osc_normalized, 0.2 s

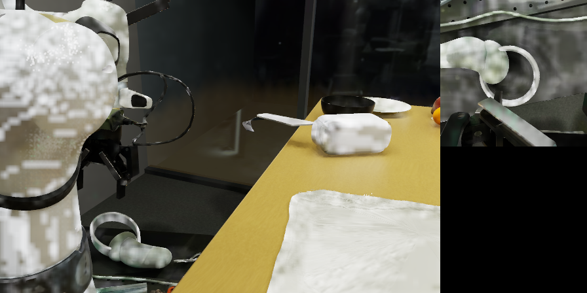R 277 38 13, -18 8 -98, 21 98 5, 88. Camera -327 -229 344, 93 5 -35, 5 -100 0

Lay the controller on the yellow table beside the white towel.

[-0.010, 0.006, -0.036, -0.002, 0.012, 0.003, -0.09]
